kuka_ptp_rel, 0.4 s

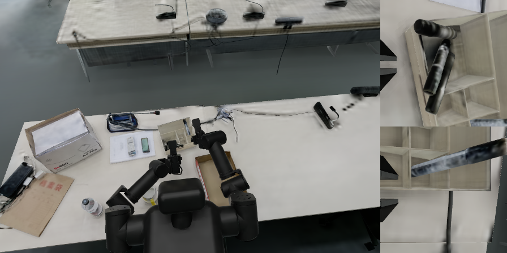R joints -37 -7 19 -79 -33 72 -19, 597 -112 76, 55 12 -83, 22 -97 0, 26. L joints -30 20 -51 -93 77 34 68, 490 37 48, 61 2 -79, 3 -100 -1, 10. Camera -149 -23 1366, 54 -4 -84, -9 -100 -1

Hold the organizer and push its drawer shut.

R: PTP_REL {A1 5.79, A2 -9.22, A3 -1.56, A4 -15.76, A5 -10.94, A6 -1.13, A7 -4.69}
R: GRIP(49.9)
L: PTP_REL {A1 4.03, A2 5.26, A3 3.72, A4 -16.55, A5 8.21, A6 3.18, A7 11.47}
L: GRIP(49.9)
